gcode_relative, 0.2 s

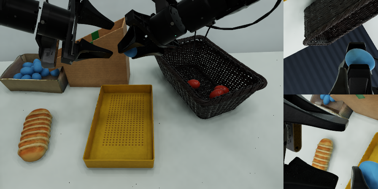R 426 47 194, 22 76 -61, 44 -64 -63, 32. L 426 94 218, 26 -84 -47, 88 1 47, 64. Camera 29 13 416, 75 2 -66, 1 -100 -2

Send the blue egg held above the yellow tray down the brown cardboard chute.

T1 G91 G1 X-2.0 Y8.3 Z4.7 A1.2 B0.4 C-1.3 S20.9
T2 G91 G1 X0.4 Y-2.2 Z-1.5 A-0.1 B-0.2 C0.2 S64.2
